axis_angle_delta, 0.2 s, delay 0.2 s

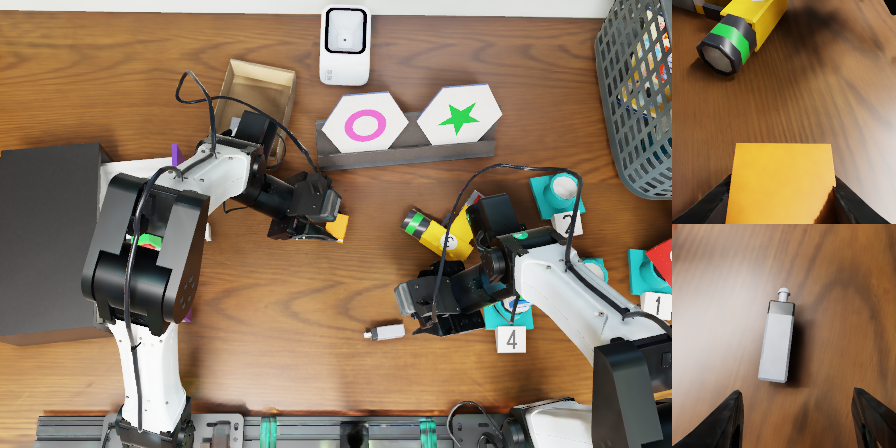R 176 -101 60, -18 62 -77, 96 27 0, 49. L 318 26 51, -21 -80 -56, -97 25 1, 39. Camera 26 34 900, 33 -2 -94, 0 -100 2

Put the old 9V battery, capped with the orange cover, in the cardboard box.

right position: -1.1 0.5 -1.2; rotation: -0.74 -0.07 -0.67 6.9; gripper: 5.0
left position: 0.0 0.0 -0.1; rotation: 0.84 -0.53 0.03 0.5; gripper: 0.0
